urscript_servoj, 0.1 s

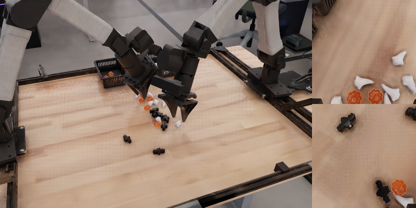R joints 15 114 73 -27 -9 -21, -73 -62 37, -21 34 -91, 85 53 0, 35. L joints 5 118 76 -17 -7 -12, 92 14 35, 21 -49 -85, -91 -41 1, 34. Camera -727 264 595, 77 -29 -57, -35 -94 0
servoj([0.2605, 1.9867, 1.2696, -0.4654, -0.1565, -0.3710]) # right
rq_move(133) # right
servoj([0.0817, 2.0608, 1.3258, -0.2894, -0.1260, -0.2130]) # left
rq_move(138) # left

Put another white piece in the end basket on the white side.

servoj([0.2605, 1.9867, 1.2687, -0.4649, -0.1591, -0.3724]) # right
rq_move(129) # right
servoj([0.0807, 2.0618, 1.3253, -0.2827, -0.1282, -0.2108]) # left
rq_move(137) # left
